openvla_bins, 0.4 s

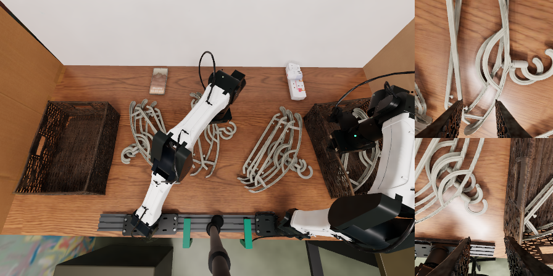R 418 34 604, 0 37 93, 99 -13 5, 31. L 19 -64 729, -16 30 94, 97 -12 21, 32. Camera 791, -1 -36 -93

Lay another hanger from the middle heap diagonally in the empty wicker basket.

128 128 128 128 128 128 92 126 134 157 127 131 128 91
